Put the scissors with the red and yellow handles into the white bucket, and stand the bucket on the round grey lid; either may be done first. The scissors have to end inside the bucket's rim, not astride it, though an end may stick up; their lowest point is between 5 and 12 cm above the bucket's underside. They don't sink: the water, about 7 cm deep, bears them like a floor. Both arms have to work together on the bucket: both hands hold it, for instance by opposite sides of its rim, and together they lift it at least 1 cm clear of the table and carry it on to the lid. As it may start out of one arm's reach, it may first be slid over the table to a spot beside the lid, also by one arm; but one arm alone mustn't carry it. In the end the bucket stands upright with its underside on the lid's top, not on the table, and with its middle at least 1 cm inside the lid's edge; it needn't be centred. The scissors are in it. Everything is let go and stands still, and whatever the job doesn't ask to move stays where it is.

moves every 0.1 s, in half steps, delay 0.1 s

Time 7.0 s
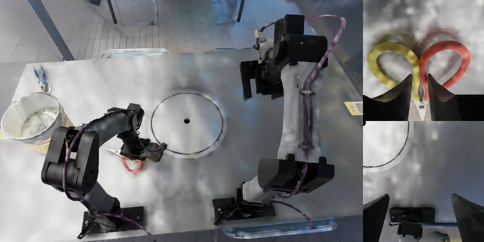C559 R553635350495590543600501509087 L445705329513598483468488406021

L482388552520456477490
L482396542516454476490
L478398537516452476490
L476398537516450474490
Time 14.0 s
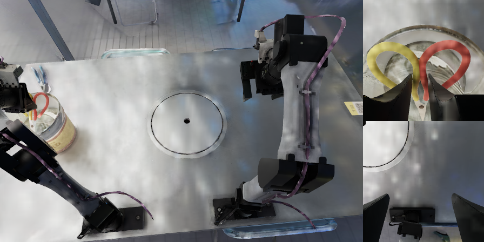C559 R553635350495590543600501509087 L354664365507573568600500490021

L511550496492498499490
L515530494492500499506
L515516496
L514514498
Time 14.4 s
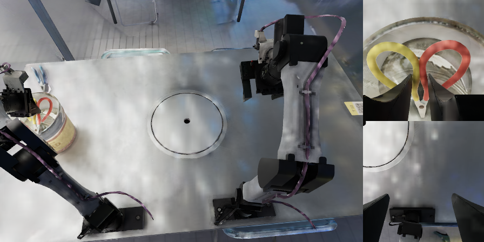C559 R553635350495590543600501509087 L353670365506574567600499491021

L514514498
L514514498
L510510498496500499520
L505502497498500502520
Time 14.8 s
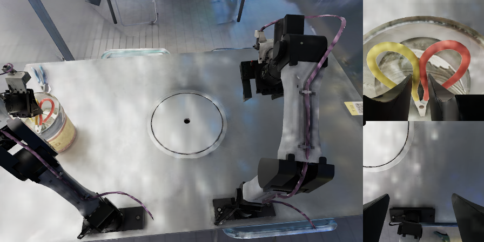C559 R553635350495590543600501509087 L355671365507575565600499490025

L500500498500498502514
L500504498
L503512496
L502512498
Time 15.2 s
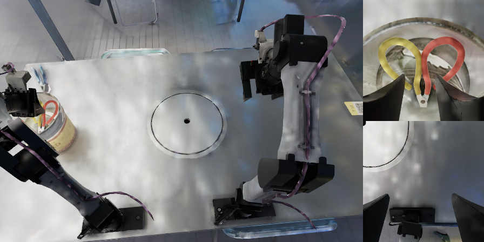C559 R553635350495590543600501509087 L355670364506575566600501490041

L500508500
L500506500
L500504500
L500504500
L500504500
L500504500
hold
L500504500
L500504500
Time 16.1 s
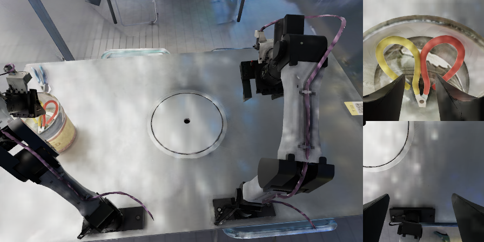C559 R553635350495590543600501509087 L355671364506576565600500491041

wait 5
L498488498
L499474496
L484436487504494499500
L462394484512488502500
L429386477520482501500
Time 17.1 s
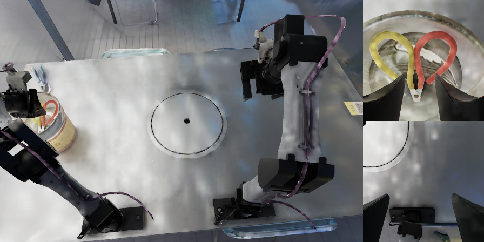C559 R553635350495590543600501509087 L357667362508577564600497492041

L404404464525474498500
L393452460523474493500
L396482462520476491500
L417504474518482490506
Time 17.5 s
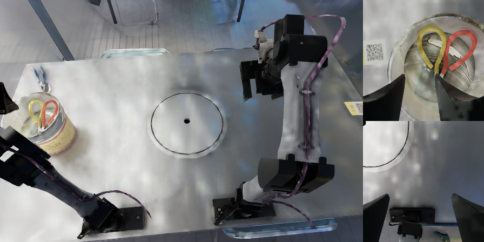C559 R553635350495590543600501509087 L341653356496569572600499506041

L432510482515486492506
L455508491515492494500
L472508498511496496500
L486506500508498497500
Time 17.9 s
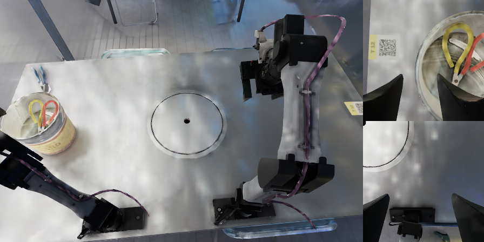C559 R553635350495590543600501509087 L330655352491565575599497515047

L496508499505500495500
L500508498503500494500
L498502498
L499502496
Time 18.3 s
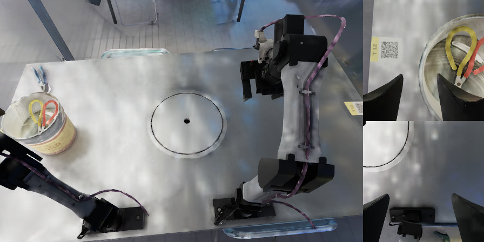C559 R553635350495590543600501509087 L329655353491564576599496515047

L499502496
L497500495
hold
hold
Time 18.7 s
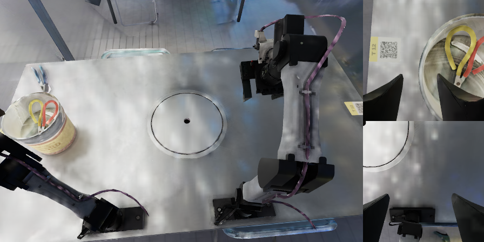C559 R553635350495590543600501509087 L329655352491563577599495515047

hold
hold
L499516510500504498500
L499528518498510498500
